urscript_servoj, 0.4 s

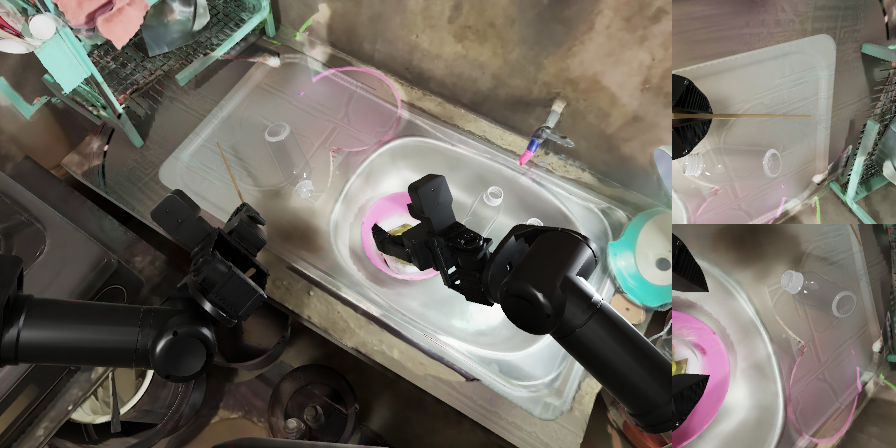R joints -30 -44 40 -114 -63 52 -18, 514 -107 219, 63 40 -67, 55 -84 1, 67. L joints -76 43 -116 -121 113 -57 69, 510 154 246, 76 9 -65, 49 -73 47, 3. Camera 136 -13 986, 43 1 -90, 2 -100 0
servoj([-0.5248, -0.7645, 0.7023, -1.9820, -1.1025, 0.9032, -0.3225]) # right
rq_move(74) # right
servoj([-1.3191, 0.7547, -2.0181, -2.1074, 1.9713, -0.9993, 1.2071]) # left
rq_move(246) # left

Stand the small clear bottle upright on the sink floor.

servoj([-0.5835, -0.5659, 0.7301, -1.8851, -1.1152, 0.9607, -0.4836]) # right
rq_move(77) # right
servoj([-1.3246, 0.7596, -2.1037, -1.9327, 1.9356, -0.8719, 1.0845]) # left
rq_move(255) # left
